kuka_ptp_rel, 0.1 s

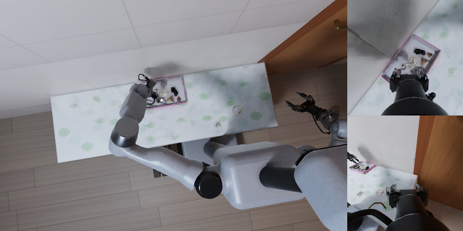R joints -120 58 82 114 31 -20 -51, 288 -438 231, 71 33 -62, 40 -92 -3, 88. L joints 144 36 -63 -78 -70 14 27, 486 375 73, 17 -24 -96, -81 -59 0, 53. Camera 212 297 1284, 8 -2 -100, -17 -99 0

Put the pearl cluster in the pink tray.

L: PTP_REL {A1 -0.24, A2 -0.10, A3 0.12, A4 -1.06, A5 0.37, A6 0.07, A7 -0.40}
L: GRIP(53.9)
